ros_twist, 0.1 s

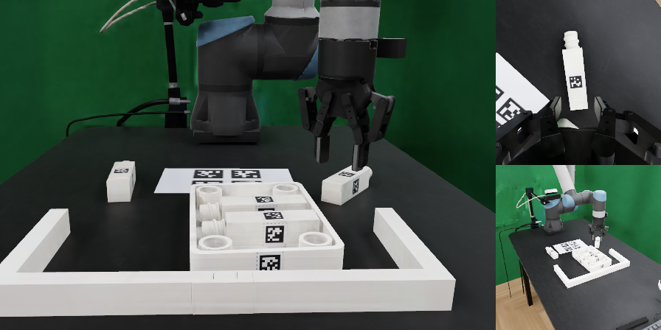R 404 130 65, -1 1 -100, 75 66 0, 48. Camera 1030 -74 232, -96 12 -27, 12 99 1

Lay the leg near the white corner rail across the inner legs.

twist: {linear: {x: -0.005, y: -0.001, z: 0.001}, angular: {x: 0.01, y: -0.03, z: 0.00}}
gripper: {position: 0.048}
